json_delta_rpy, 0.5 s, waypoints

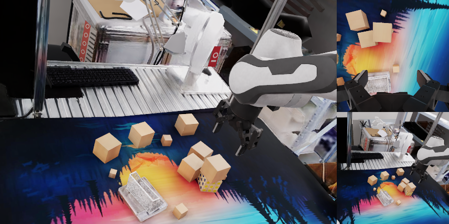R 498 -99 267, 1 -1 -100, -97 -23 -1, 85. Camera -23 490 822, 67 -48 -57, -38 -88 29

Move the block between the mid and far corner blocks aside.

{"arm": {"position": {"x": 154.4, "y": -87.8, "z": -115.2}, "rotation": {"roll": 0.6, "pitch": 0.4, "yaw": 12.5}}}
